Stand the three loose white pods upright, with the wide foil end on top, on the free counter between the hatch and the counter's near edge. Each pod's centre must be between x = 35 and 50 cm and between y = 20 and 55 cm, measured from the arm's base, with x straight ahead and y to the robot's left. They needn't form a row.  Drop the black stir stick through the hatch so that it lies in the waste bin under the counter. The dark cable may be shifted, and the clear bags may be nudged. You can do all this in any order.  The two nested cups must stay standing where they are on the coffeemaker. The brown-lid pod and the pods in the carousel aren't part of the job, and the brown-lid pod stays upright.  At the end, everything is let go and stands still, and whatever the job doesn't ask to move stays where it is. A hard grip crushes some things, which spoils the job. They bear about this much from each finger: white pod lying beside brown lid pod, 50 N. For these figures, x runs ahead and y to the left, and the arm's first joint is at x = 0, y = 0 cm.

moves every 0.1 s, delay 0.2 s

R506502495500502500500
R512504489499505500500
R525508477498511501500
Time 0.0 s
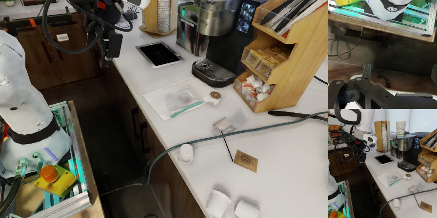C543 R455566369461592501442474577087e371486328

R537511466497516501500
R551514453496521502500
R561516444496525503500
R568518439495526504500
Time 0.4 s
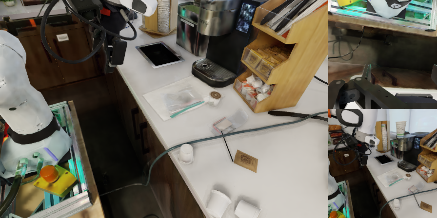C543 R461568364461592505450474582087e374485330

R572519436494527505500
R573519435494526506500
R574520436494526506500
R575519437495526506500
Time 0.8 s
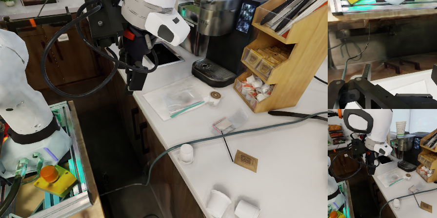C543 R478574348462591513473475593087e388480336

R576519439496526506500
R576519439496526506500
R577520438496526506500
R577520437497526507500
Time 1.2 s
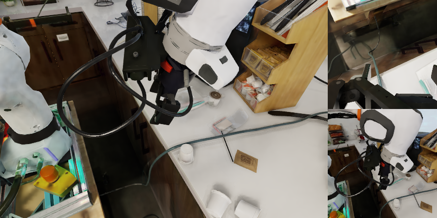C543 R498580331462591520499478598087e412478341

R577520437497525507500
R575519437498525508500
R575519437499525508500
R574519438499525508500
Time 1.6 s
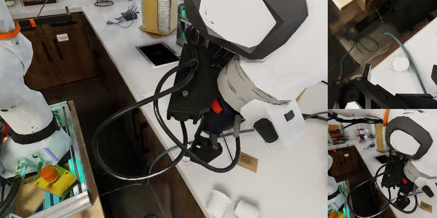C543 R518586314466590528525480595087e438486344

R573519439499524508500
R566519445500521508500
R561519452500519507500
R554518462500514504500
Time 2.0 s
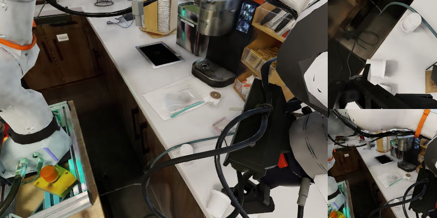C543 R537592297470588536551483585087e461504337

R550512470498511502500
R541506484497506500500
R528506495497503500500
R516504501
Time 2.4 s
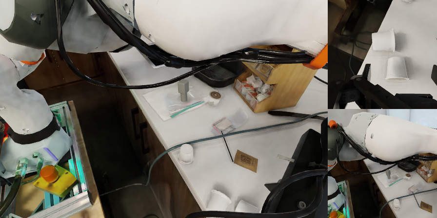C543 R549602286471586543565485574087e472525324

R509502503
R505499502
R503496501
R502495501
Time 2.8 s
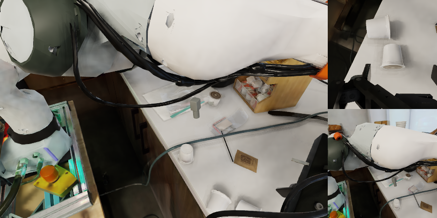C543 R554604285472587540566487574087e474532321

R502495501
R502497501
hold
hold
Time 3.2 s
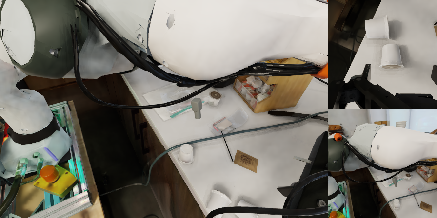C543 R554603285472587541566487574087e474533321

hold
hold
hold
hold
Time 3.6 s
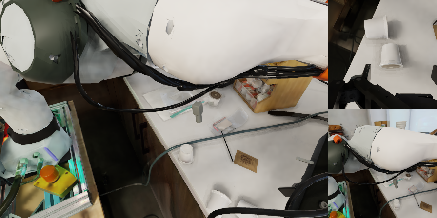C543 R555603285472587541567487573087e474534320

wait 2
R498505501498500502500
R496512502496499504500
R493525504493499507500
R489538506491498509500
R487542505491498508500
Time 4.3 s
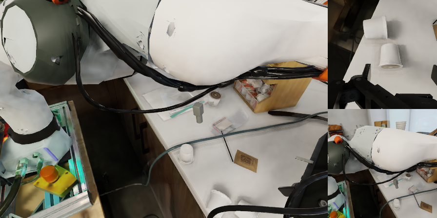C543 R555604286471586541567488573087e475535320

R486542503491498506500
R486533500493498504500
R486523498494498503500
R487515496495498501500
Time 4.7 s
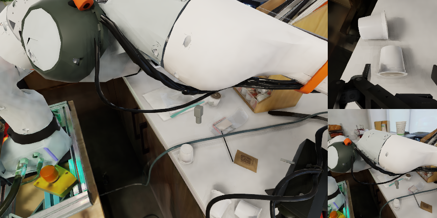C543 R553616290465586537567496574087e477536324

R487511495496498500500
R488506495497498500500
R489501495497498500500
R490497495497498500460
